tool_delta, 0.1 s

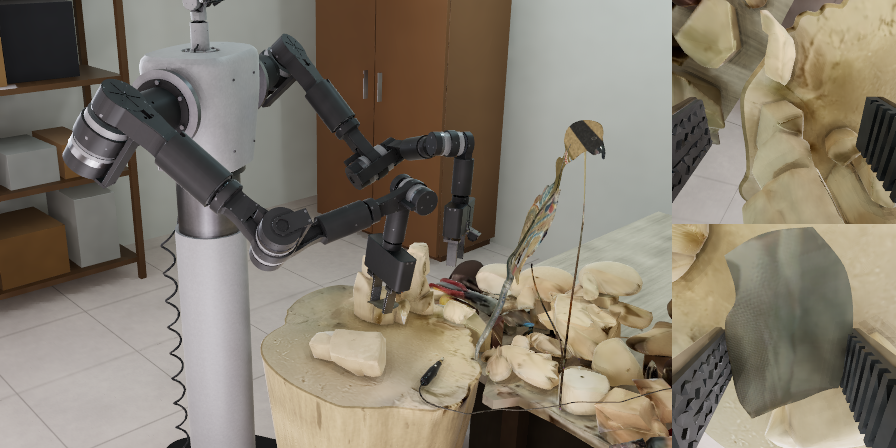R 104 794 1656, -14 99 5, 47 11 -87, 47. L 293 753 1828, -5 99 -9, -38 -10 -92, 66. Camera 914, 0 34 94, 100 0 0

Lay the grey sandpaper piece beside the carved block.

R466442498501501499455 L510492547494500496494
